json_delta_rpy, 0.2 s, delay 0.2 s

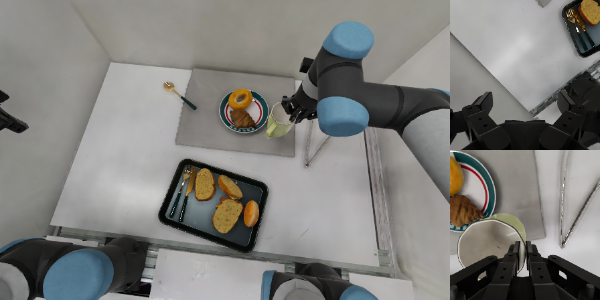R 484 -180 198, 1 0 -100, -17 -99 -1, 8. L 305 438 407, -1 -1 -100, -65 -76 1, 85. Camera 151 1 765, 34 4 -94, 12 -99 0

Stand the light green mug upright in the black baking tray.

{"right": {"position": {"x": -42.6, "y": 31.3, "z": -0.2}, "rotation": {"roll": 0.5, "pitch": -0.1, "yaw": -5.5}, "grip": 0.00}}
